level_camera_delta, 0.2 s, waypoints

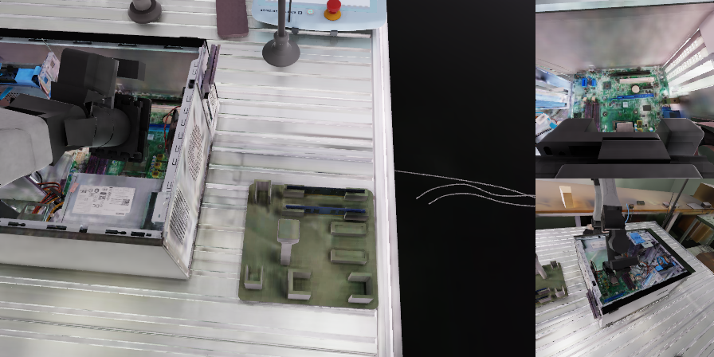R -242 616 366, 8 83 55, 99 1 -16, 36. Camera 676, -2 89 45, 100 2 0

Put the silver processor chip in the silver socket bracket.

R498506497499501501496
